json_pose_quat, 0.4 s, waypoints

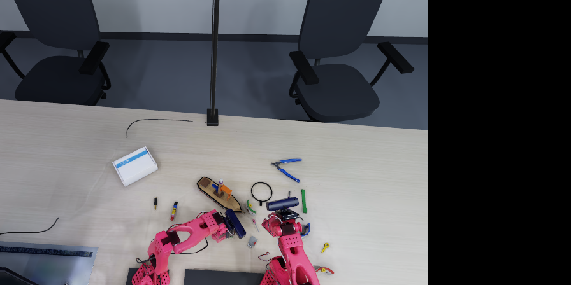R 154 -148 90, 45 10 -89, 69 -67 27, 11. L 126 9 19, 1 1 -100, -84 -54 -1, 19. Camera -105 24 878, 57 0 -82, 4 -100 3
{"right": {"position": [0.154, -0.148, 0.090], "rotation": [0.048, 0.885, 0.400, 0.233], "gripper": 0.011}, "left": {"position": [0.126, 0.009, 0.019], "rotation": [0.006, -0.879, 0.477, -0.004], "gripper": 0.019}}

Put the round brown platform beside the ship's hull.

{"right": {"rotation": [0.047, 0.885, 0.402, 0.229], "gripper": 0.010}, "left": {"position": [0.123, 0.010, 0.017], "rotation": [0.006, -0.879, 0.477, -0.003], "gripper": 0.000}}
